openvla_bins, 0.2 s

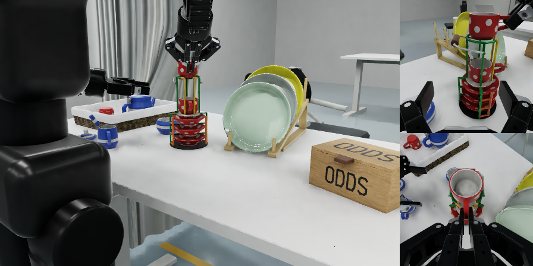R -24 -162 960, -9 57 82, 99 -4 14, 9. L -135 -119 1039, 98 9 18, 15 26 -95, 85. Camera 304, 0 -97 -26

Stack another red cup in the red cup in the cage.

128 133 129 128 128 128 0 128 128 128 128 128 128 247
